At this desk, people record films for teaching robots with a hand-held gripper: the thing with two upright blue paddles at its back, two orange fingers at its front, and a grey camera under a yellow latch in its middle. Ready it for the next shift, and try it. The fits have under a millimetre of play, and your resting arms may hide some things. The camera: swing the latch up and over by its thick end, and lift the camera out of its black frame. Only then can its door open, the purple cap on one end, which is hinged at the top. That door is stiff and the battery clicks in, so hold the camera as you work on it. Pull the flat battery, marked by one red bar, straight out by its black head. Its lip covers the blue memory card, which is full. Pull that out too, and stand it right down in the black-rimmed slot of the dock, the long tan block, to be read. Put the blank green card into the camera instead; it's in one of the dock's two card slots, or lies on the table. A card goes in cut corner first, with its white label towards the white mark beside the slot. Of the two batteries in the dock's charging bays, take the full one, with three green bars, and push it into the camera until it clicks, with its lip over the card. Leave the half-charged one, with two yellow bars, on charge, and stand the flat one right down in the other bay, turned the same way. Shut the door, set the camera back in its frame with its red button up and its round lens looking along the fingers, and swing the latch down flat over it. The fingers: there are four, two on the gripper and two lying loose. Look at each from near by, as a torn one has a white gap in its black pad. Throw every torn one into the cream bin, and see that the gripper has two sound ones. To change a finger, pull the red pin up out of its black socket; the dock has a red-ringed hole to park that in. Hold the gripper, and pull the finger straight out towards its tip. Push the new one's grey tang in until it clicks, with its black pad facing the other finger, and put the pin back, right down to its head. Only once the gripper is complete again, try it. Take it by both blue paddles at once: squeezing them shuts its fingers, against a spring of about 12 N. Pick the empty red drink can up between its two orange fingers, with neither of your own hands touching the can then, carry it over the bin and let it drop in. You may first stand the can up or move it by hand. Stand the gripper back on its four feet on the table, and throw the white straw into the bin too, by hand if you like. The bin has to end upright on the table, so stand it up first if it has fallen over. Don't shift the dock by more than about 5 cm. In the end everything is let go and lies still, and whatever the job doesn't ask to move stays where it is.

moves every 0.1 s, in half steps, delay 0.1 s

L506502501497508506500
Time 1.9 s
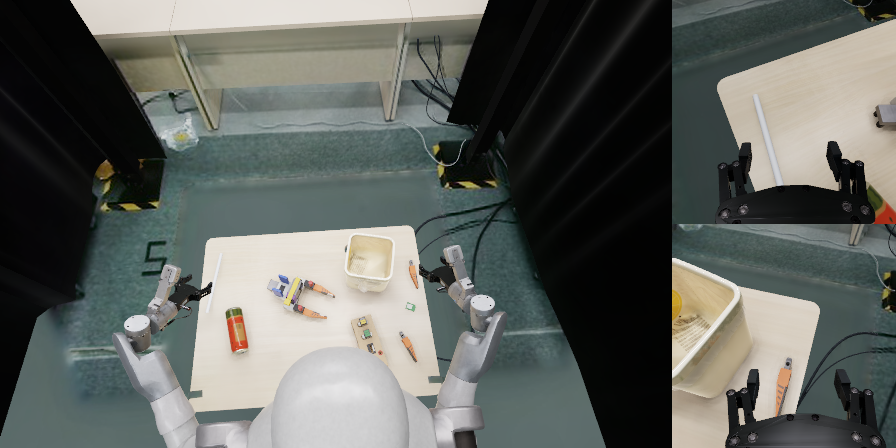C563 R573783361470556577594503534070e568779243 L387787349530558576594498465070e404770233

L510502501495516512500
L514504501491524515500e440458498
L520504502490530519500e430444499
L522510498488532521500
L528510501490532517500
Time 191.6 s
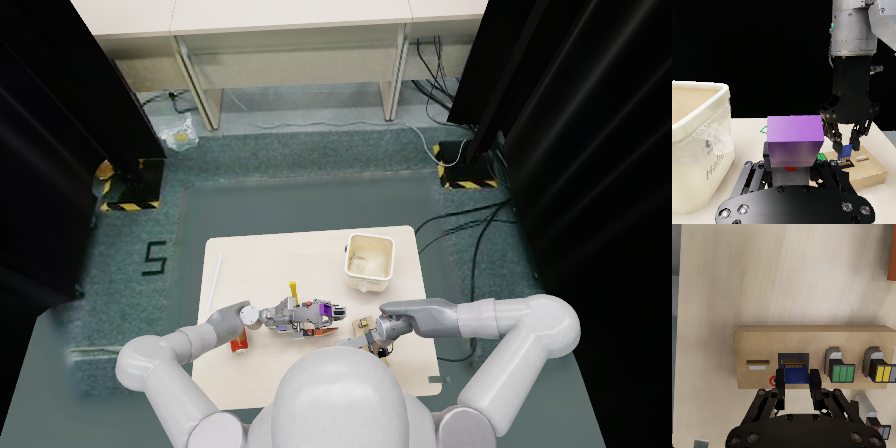C563 R525810300484599495471500596022e603705297 L497788322600500506506500400030e392731281

R502508496
R500502496
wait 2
R500504498
R500506498
R500508498
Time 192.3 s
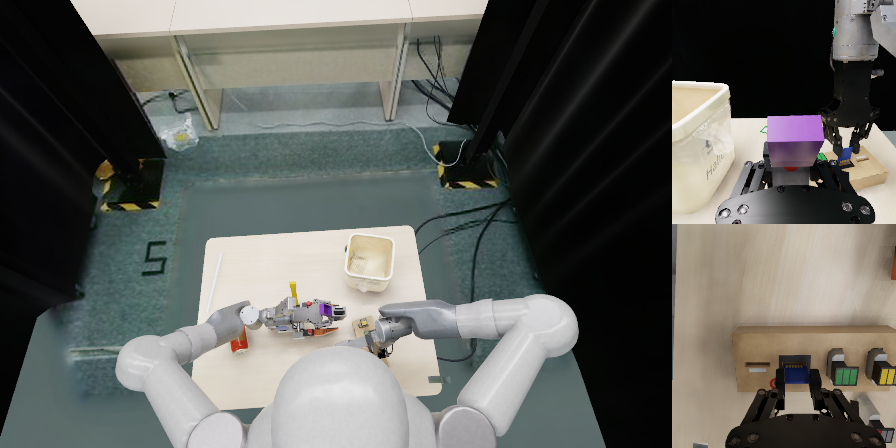C563 R525811300485599496471500596022e603706297 L497788322600500506506500400030e392731281

R500508500
R500510500
R500512500
R500508498
R500504498
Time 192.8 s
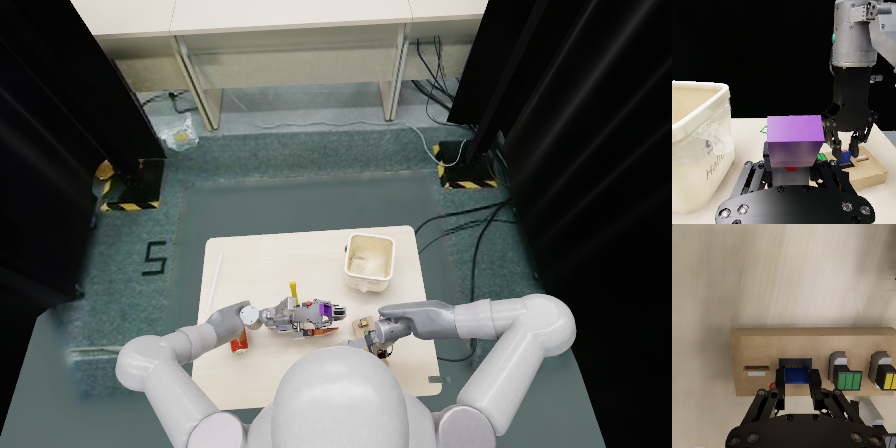C563 R525813300485599496471500596022e602707298 L497788322600500506506500400030e392731281

hold
hold
R500506500
R500512500
R500514500
R500512498
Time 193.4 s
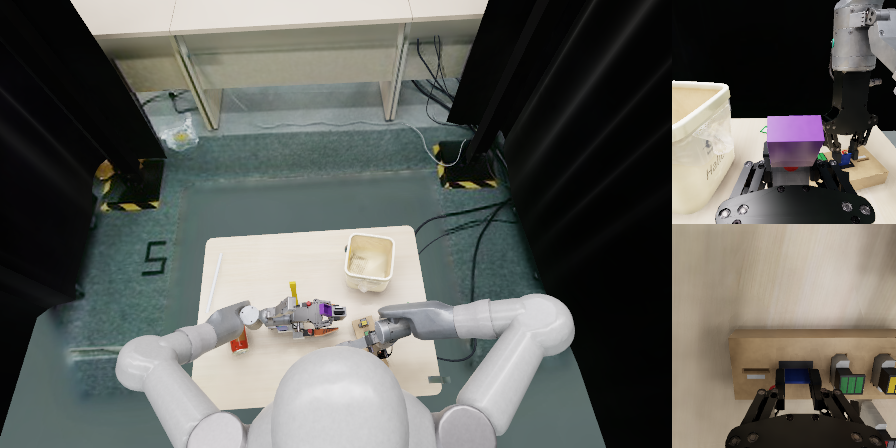C563 R525815300485599496471499596022e602708298 L497788322600500506506500400030e392731281

R500510498
R500510500
R500508500500500500514
R500504500500500500510
R500502500500500500508
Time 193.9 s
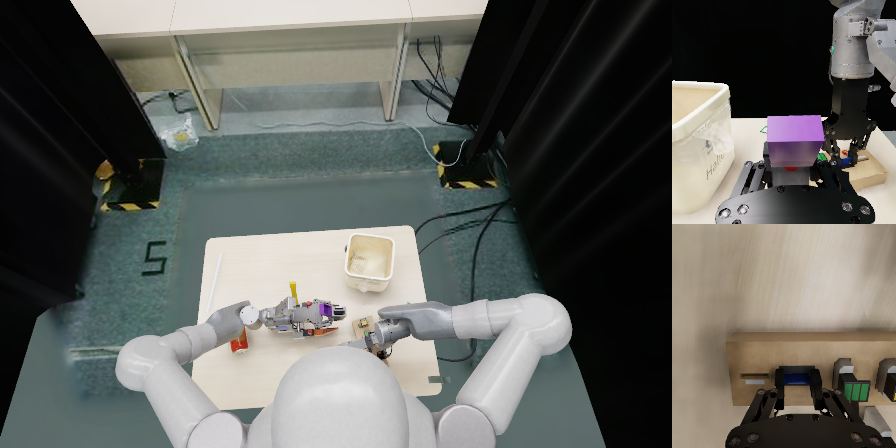C563 R525817299485599496471500596027e602709298 L497788322600500506506500400030e392731281

hold
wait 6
R500474500500498500500
R502448500500496500500
R503448508504482500500
R505460514508468501500
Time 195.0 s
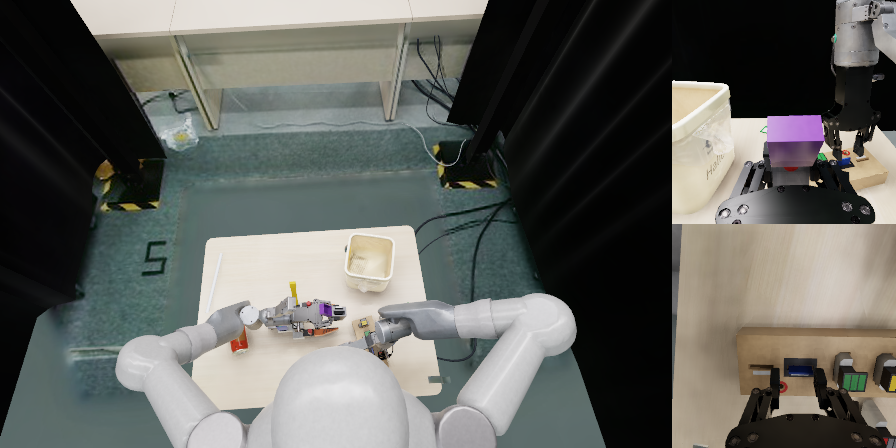C563 R525812299485599495467500595032e602705298 L497788322600500506506500400030e392731281

R509472513508464499500
R511478513506464499500
R511484513506464499500e505482494
R513486515506464499500e509492491
R511488515506466501500
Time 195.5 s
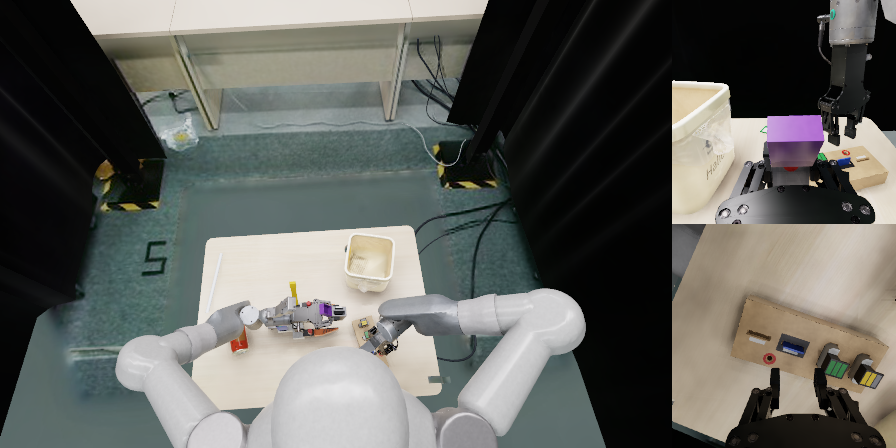C563 R528806301487599496438496578032e602697297 L497788322600500506506500400030e392731281

R514490521506466501500
R520494524506464499500
R522498526506464499500e515508487
R524500524504464498500e521518486
R522502524502468500500
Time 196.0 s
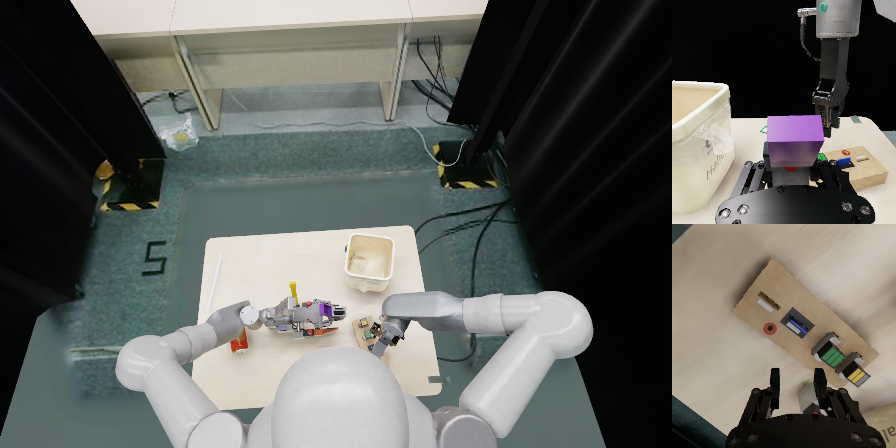C563 R532805306489599496415493551032e603695295 L497788322600500506506500400030e392731281

R522502526504466498500
R524504526506466499500
R524502526504466498500e519522488
R524502526504466498500e522528484
R522504524504466500500
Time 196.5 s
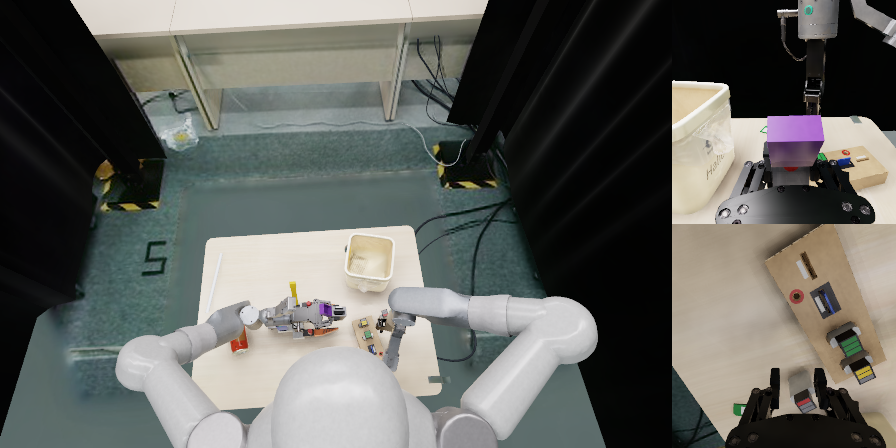C563 R538806312492600496402493520032e606696293 L497788322600500506506500400030e392731281

R522504524504464500500
R522504526504466498500
R524502526504466498500e513516491
R522502526504464498500e515522489
R522506524504466500500
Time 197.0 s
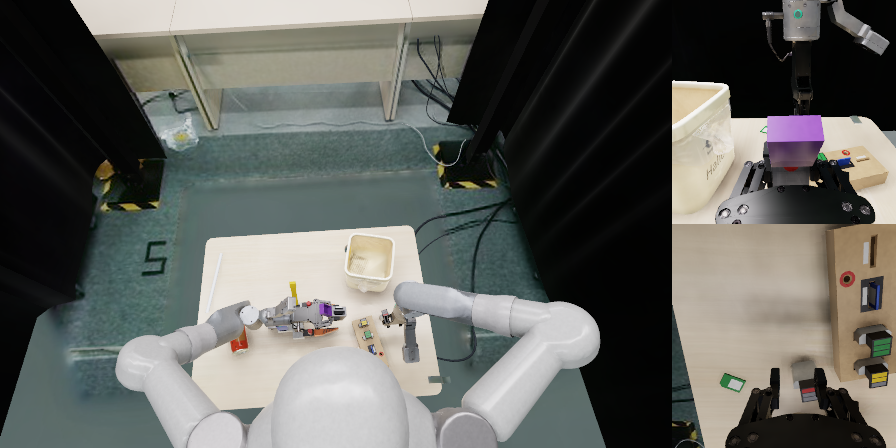C563 R544807318495600498401494485032e608699292 L497788322600500506506500400030e392731281

R520508524502466500500
R522508524502466500500
R522510524502466498500
R520510524502466498500
R520512524502464500500
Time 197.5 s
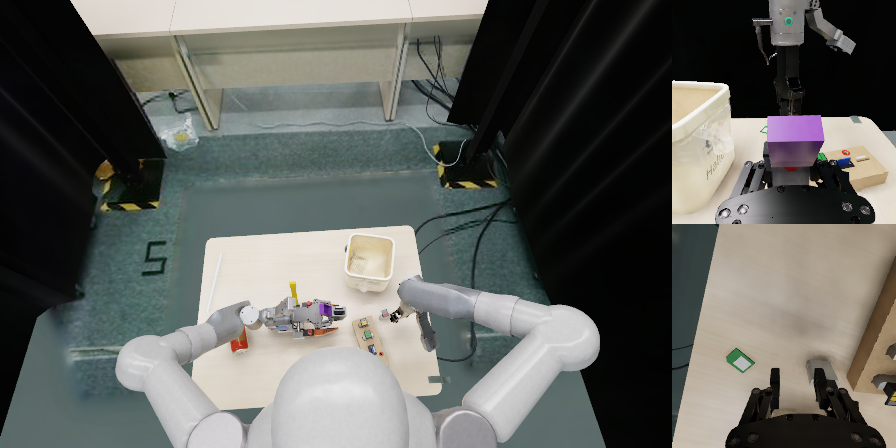C563 R550810324496600498412496453032e609702291 L497788322600500506506500400030e392731281

R520512524502464500500
R522514522500466498500
R520514522500466498500
R518514522502466498500
R520512524502466498500e485482513
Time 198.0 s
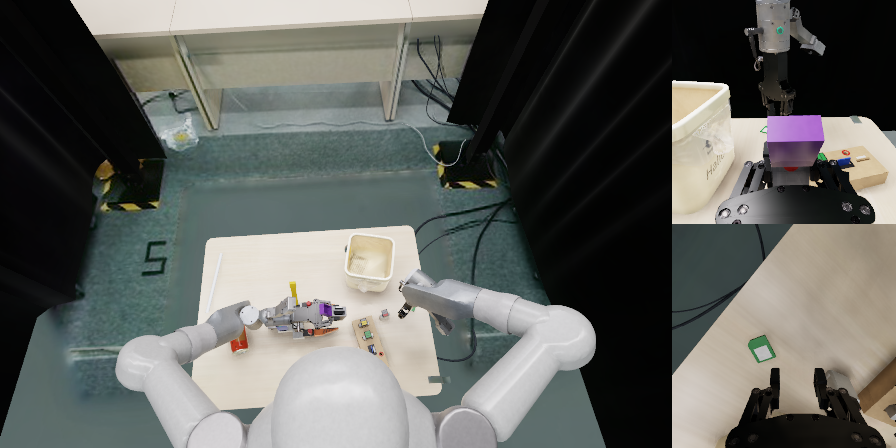C563 R555813331498600499433498425032e609704292 L497788322600500506506500400030e392731281

R522514522500466498500e483478514
R520508526502468498500
R512504517502478500500
R507506511502488500500
R503510508
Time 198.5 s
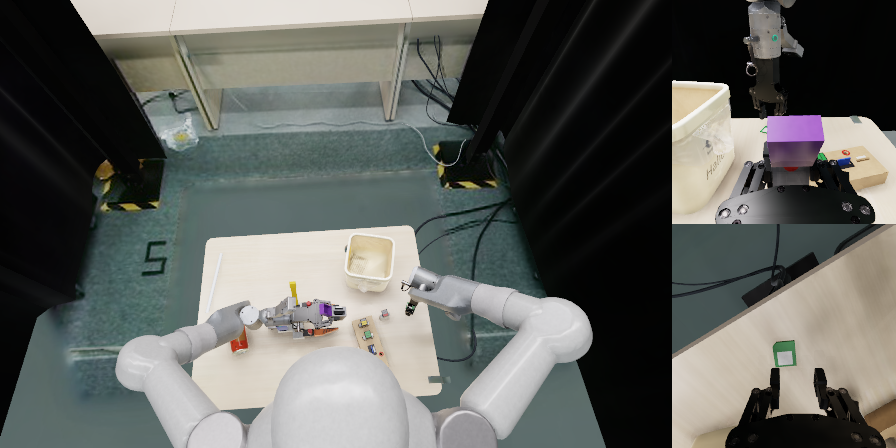C563 R560817335500600499455499411032e606701294 L497788322600500506506500400030e392731281

R502512504500496500500e504520498
R502514502500494500500e506524497
R500514502
R500512502500496500500
R500508504
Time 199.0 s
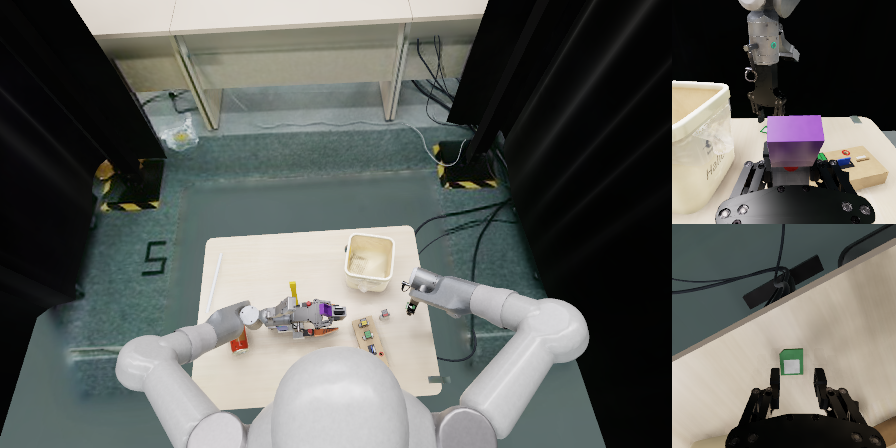C563 R561820336500600500459500409032e606704294 L497788322600500506506500400030e392731281

R500504502
R500502500e507510495
Re507510495
hold
hold
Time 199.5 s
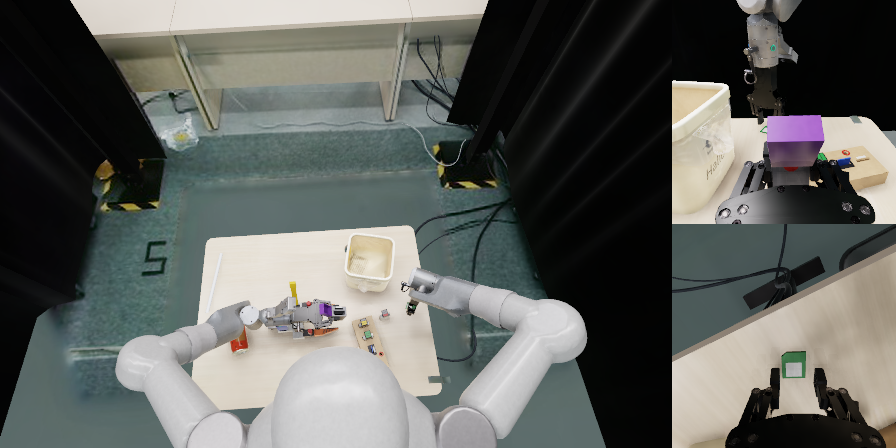C563 R561821336501600500460500408032e606705295 L497788322600500506506500400030e392731281

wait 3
R498508502500498500500
R496516502500496500500
R496518504500494500500
R498514502
R500512500
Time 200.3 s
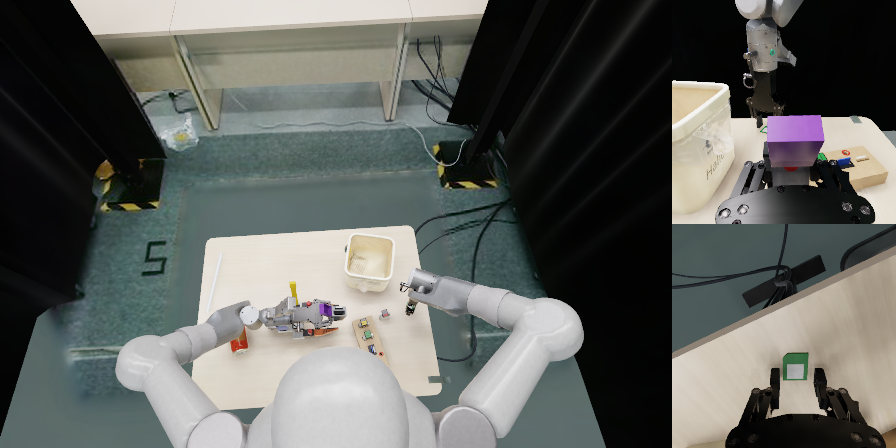C563 R560823337500600500462500407032e605706295 L497788322600500506506500400030e392731281

R500512498
R500514500e500518500
R500514500e500520500
R500510498
R502504500
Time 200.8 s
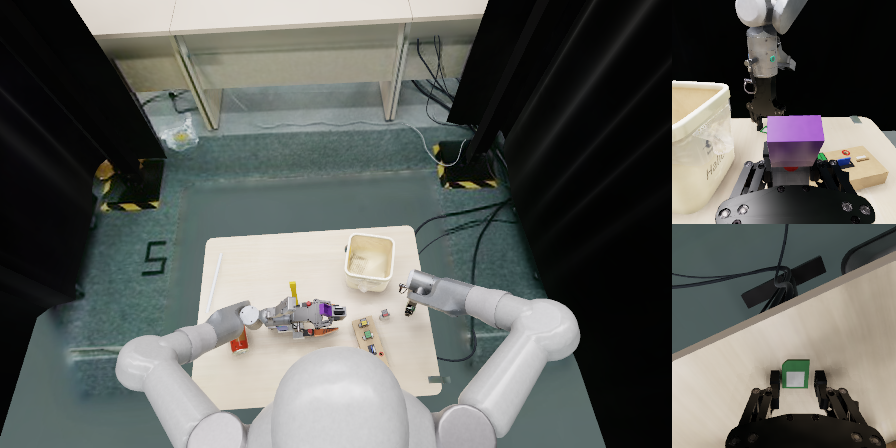C563 R560826337500600500463500407032e605709296 L497788322600500506506500400030e392731281

hold
hold
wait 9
R502504500500500498468
R502504500500500498468
R500502500500500500479
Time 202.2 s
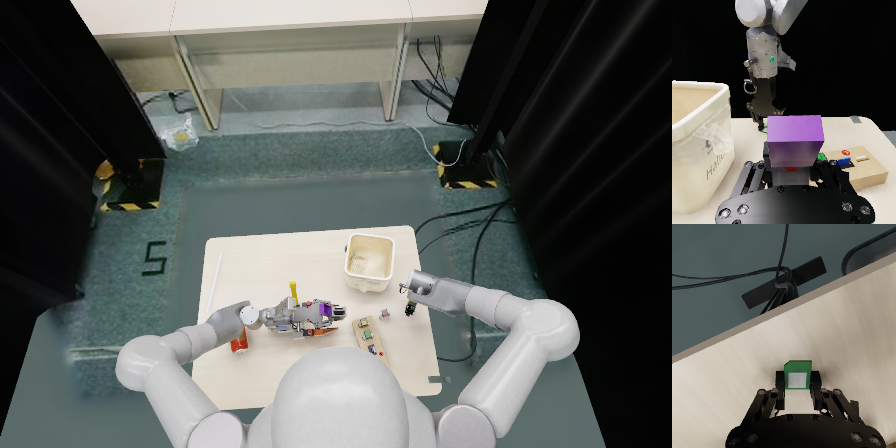C563 R560826337501600500463500407022e605709295 L497788322600500506506500400030e392731281

R500502500500500500478
R500502500500500500478
R500482500
R500460500
R496450498500510500490
R493450493502522500490
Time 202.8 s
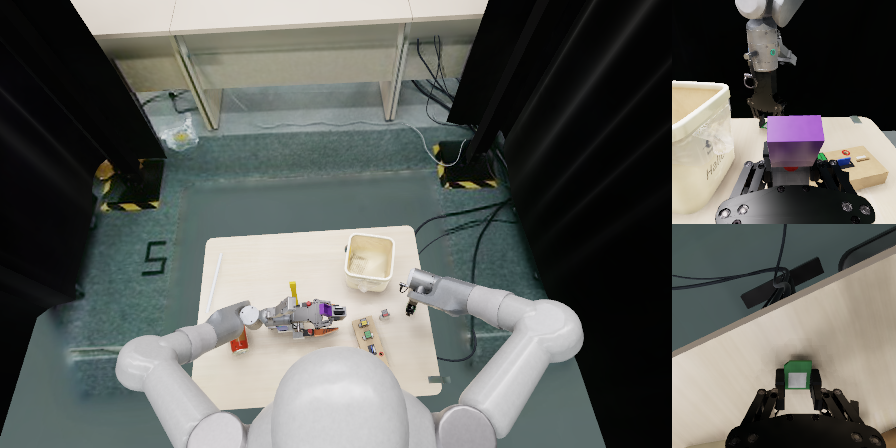C563 R560821336501600499461500408023e606708294 L497788322600500506506500400030e392731281

R487464487502530500490
R486476483502536502490
R484486476500538502490e509500491
R484488474500538500490e502486498
R487482485502536498490
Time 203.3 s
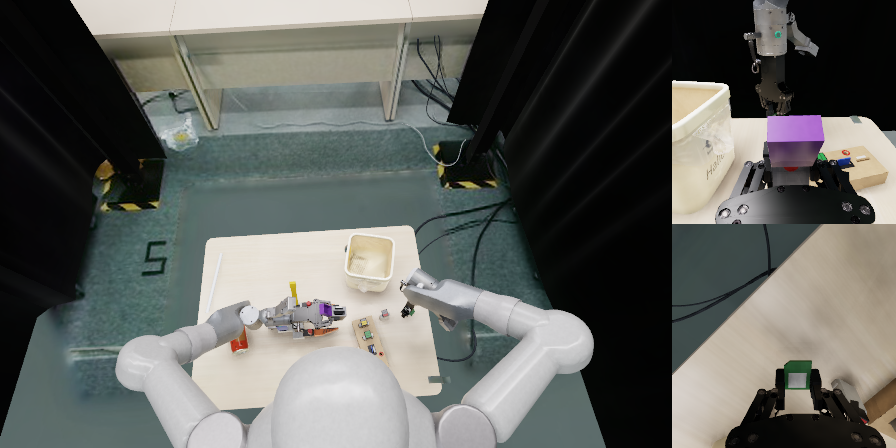C563 R557814331500600499434499425023e610708290 L497788322600500506506500400030e392731281

R486482483502536500490
R486484483502536500490
R486484483502536500490e496472504
R488486481500538498490e496472504
R490486483502538498490
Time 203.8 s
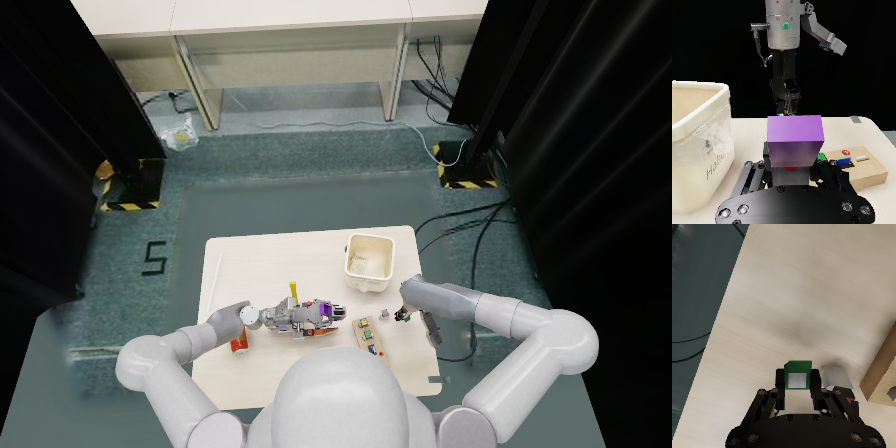C563 R553811325500600499412499452023e611705290 L497788322600500506506500400030e392731281

R488490481502536500490
R490494479500536498490
R488494479500538498490
R486496479500538500490
R486496479500538500490
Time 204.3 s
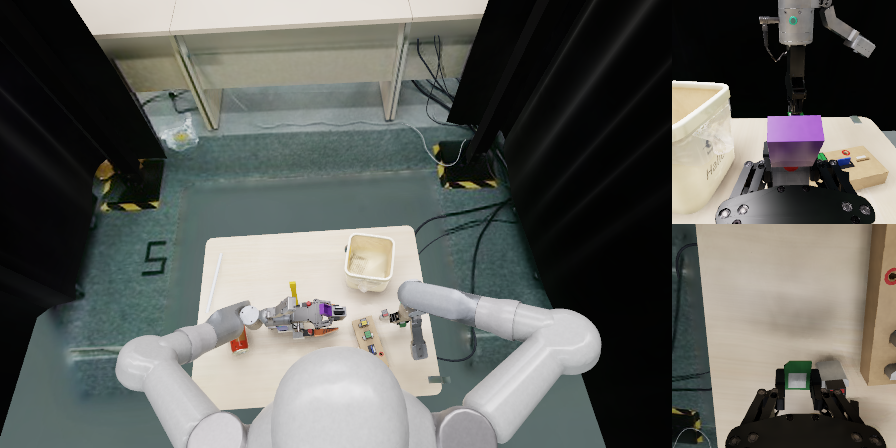C563 R549809320500600500401500486023e611703289 L497788322600500506506500400030e392731281

R488496477500538500490
R486496475500536500490
R486496477500538500490
R486496477500538500490
R486496475500538500490e493492507
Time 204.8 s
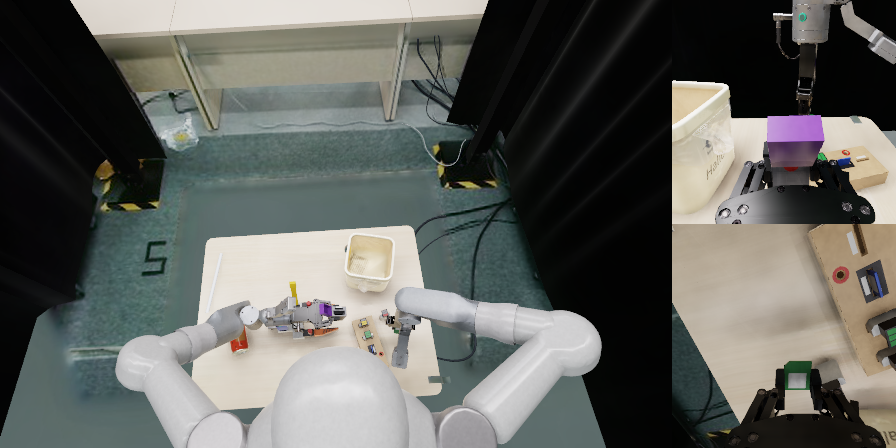C563 R546808315500600500402500522023e611704289 L497788322600500506506500400030e392731281

R486498475498538500490e491490509
R486498479500536498490
R486500479500536498490
R484502474500536500490
R484506474500536500490
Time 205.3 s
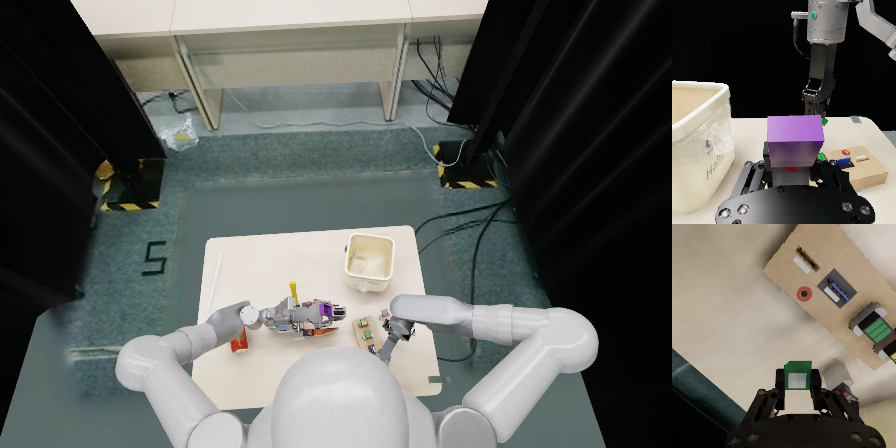C563 R542807309500600500417500555023e610705290 L497788322600500506506500400030e392731281

R483508472498536500490e491506511
R483508472498538500490e489508511
R486508475500536500490
R484508474500536500490
R484510474498538500490
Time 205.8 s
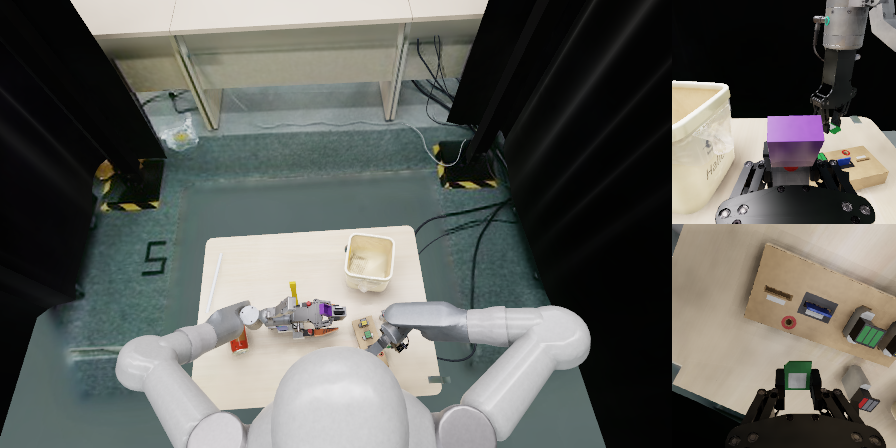C563 R539809303500600500441500581022e609708292 L497788322600500506506500400030e392731281

R483510472498538500490
R485510472498534500490
R490506481498520502490
R493510487498510502490
R499514494500506500490
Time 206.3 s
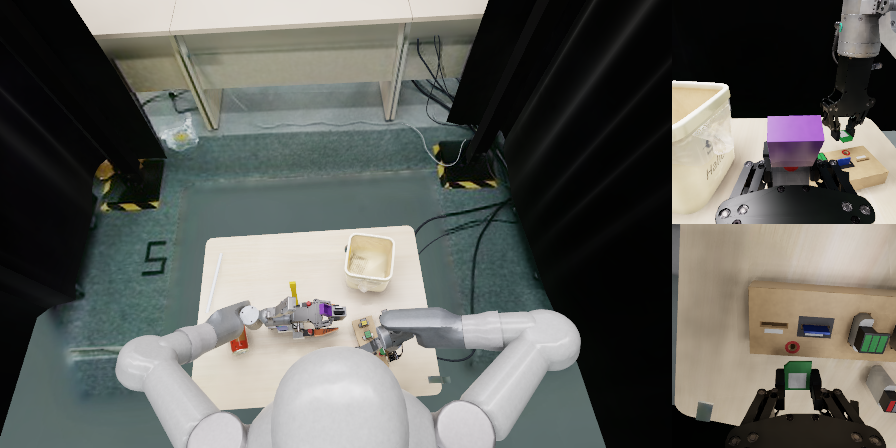C563 R536811298500600500465500594023e608716292 L497788322600500506506500400030e392731281

R499514494500506500490
R498512496500506500490
R499514494498506500490e493504507
R499514494498506498490e491504507
R500510498
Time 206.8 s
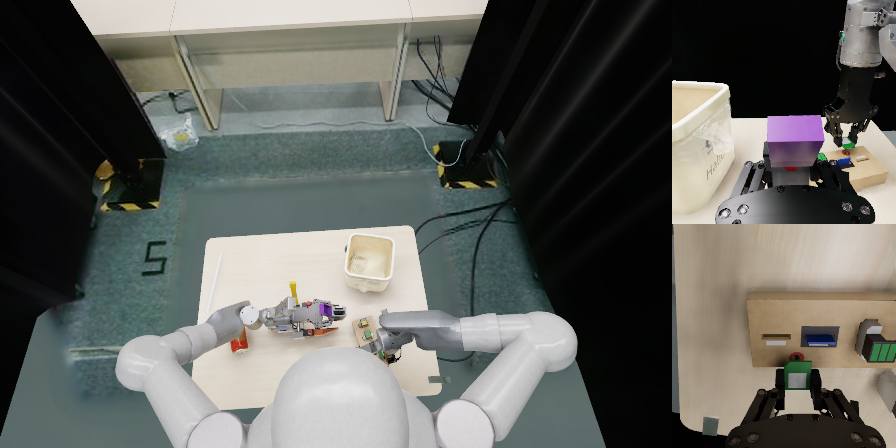C563 R535814297499600500471500596023e608718292 L497788322600500506506500400030e392731281

R498506498
hold
hold
hold
R500504502
R500510502
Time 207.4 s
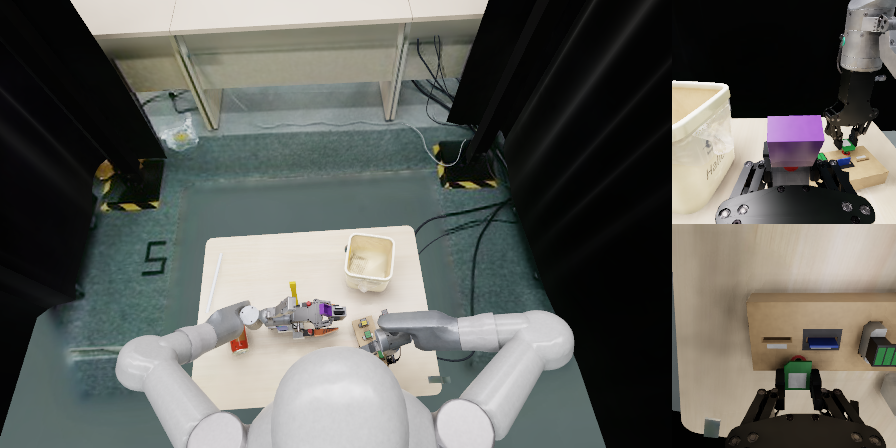C563 R535815297500600499471501596023e607719292 L497788322600500506506500400030e392731281

R498512500
R498510498
R500508498
R500508498
R500508498
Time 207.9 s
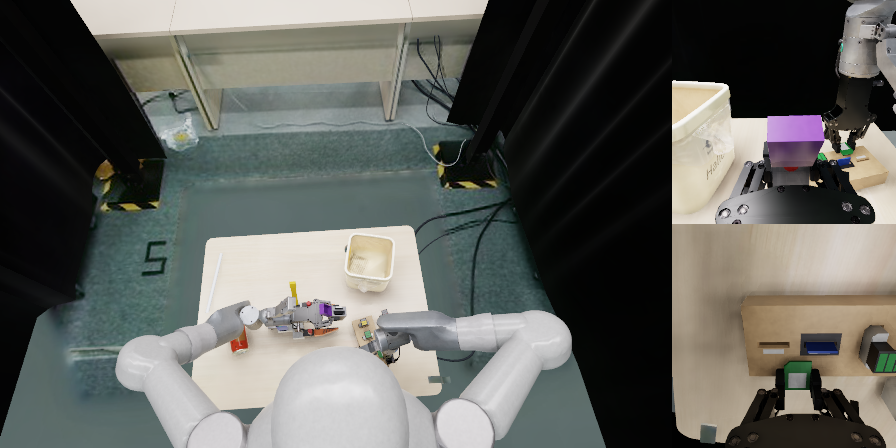C563 R535817297500600500472500596023e606720293 L497788322600500506506500400030e392731281

R500506496500500502514
R500504496500500502513e500490504
R502502496500500500511e498490504
R505502494
R505502492
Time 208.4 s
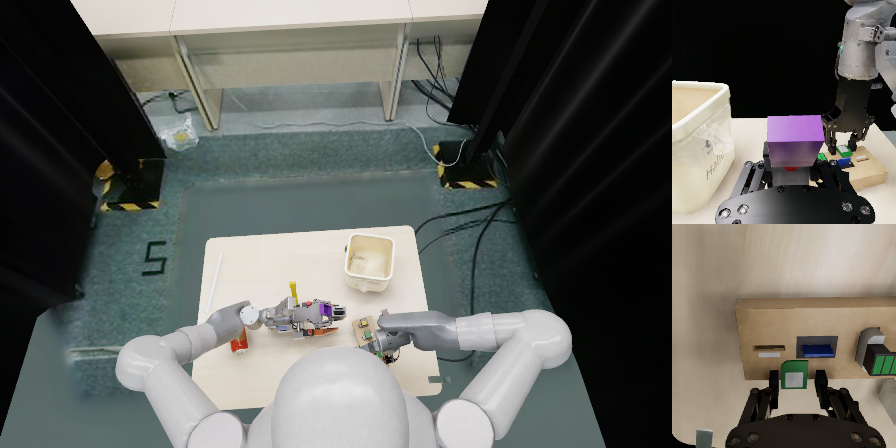C563 R534818298499600501472499596034e606720293 L497788322600500506506500400030e392731281

R505502492
R505502492
R505502492
R503502494
R503502494
R503502494
R503502494
R502502496
R502502496
R502502496
R502502496
R502502496
R502502496
R502502496
R502502496
R502486496495500506500
R504470496495500512500
R507476509496500522500
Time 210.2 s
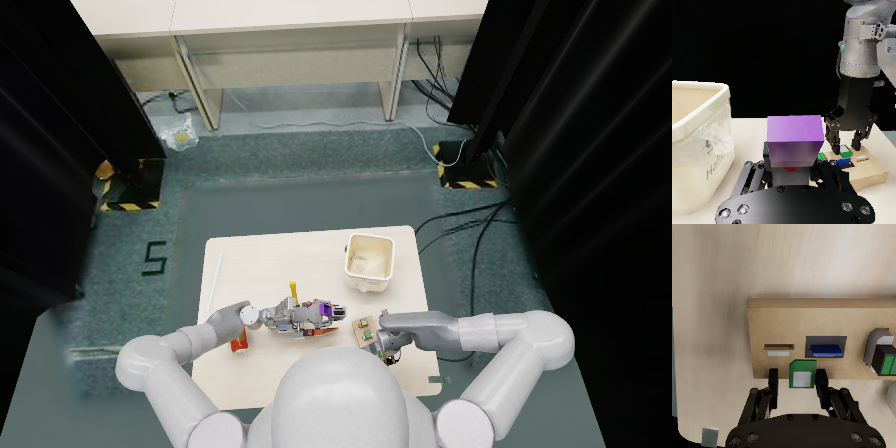C563 R535817296497600498471501596034e608719291 L497788322600500506506500400030e392731281

R509490509493502531500
R517498510491504531500
R517500510491504531500
R515500509491504533500
R517502508489504533500
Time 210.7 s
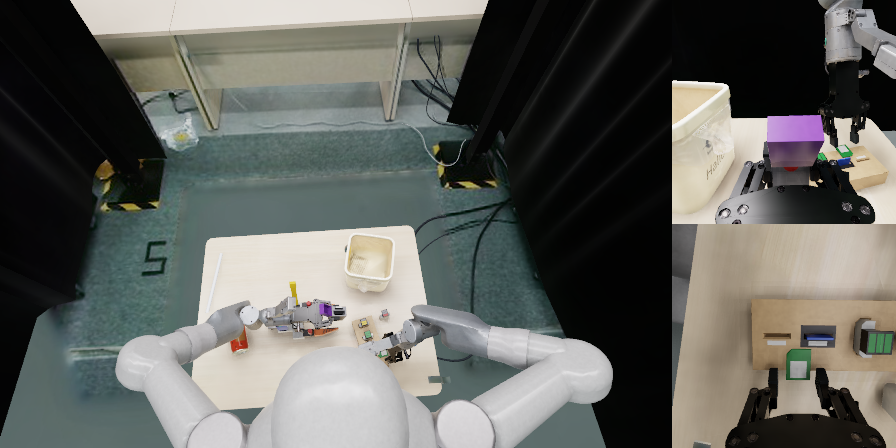C563 R536814297469594490470500595035e620715276 L497788322600500506506500400030e392731281

R517504508489502531500
R518504506491502531500
R516502505491504531500
R518504504489504531500
R518504506489502531500
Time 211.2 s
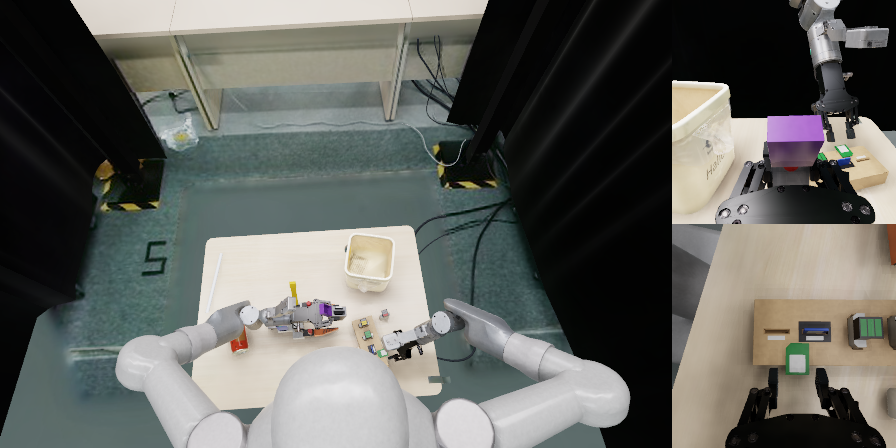C563 R538814298441579482471500596035e624715267 L497788322600500506506500400030e392731281

R518504506489502531500
R514504505489502533500
R514506503489502533500
R512512501492500521500
R508518501495500512500
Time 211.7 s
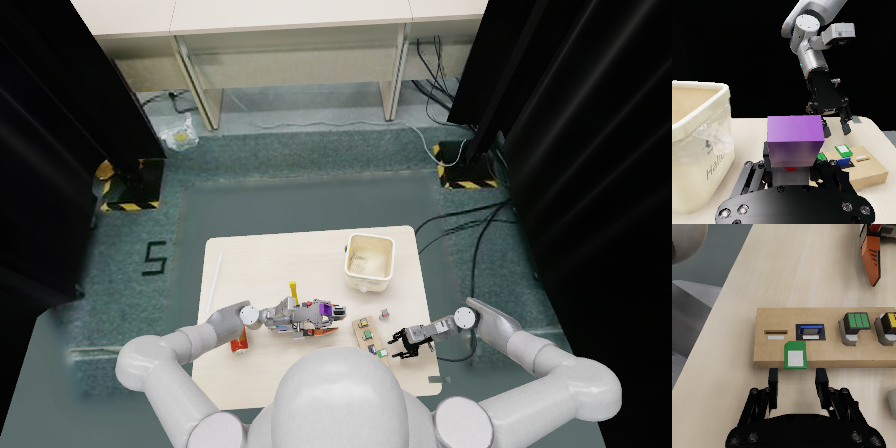C563 R541814299421556477472500596035e623718269 L497788322600500506506500400030e392731281

R502514500497500510500
R502510500497500508500
R500506500
hold
hold
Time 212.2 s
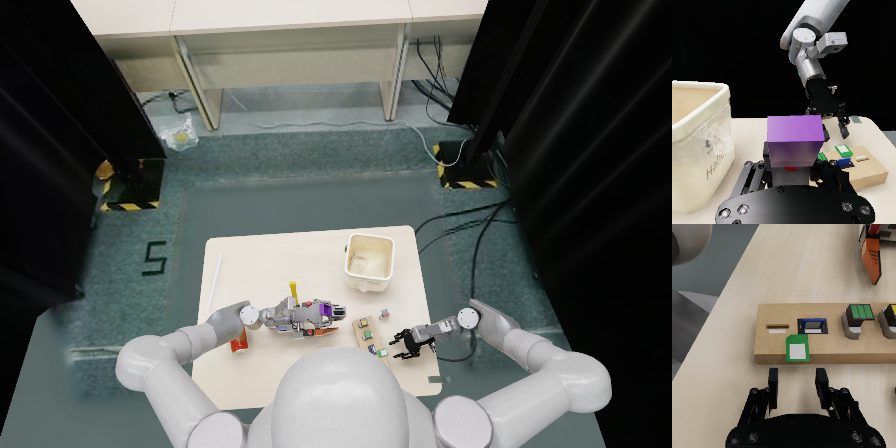C563 R542816299417550475472501596035e621722272 L497788322600500506506500400030e392731281

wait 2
R492504499
R484510499
R484510497500500498500
R488508495
R488506495
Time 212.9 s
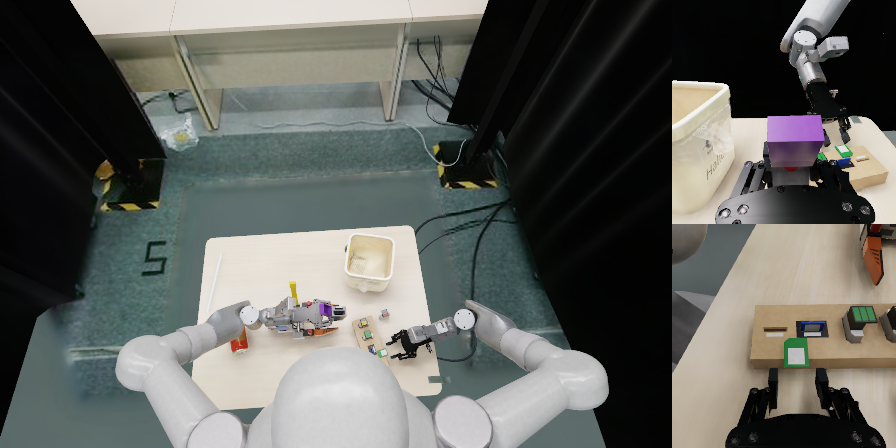C563 R540818299417551476472500596035e621723273 L497788322600500506506500400030e392731281

R488508495
R488506495
R490506495
R492506497
R496504498
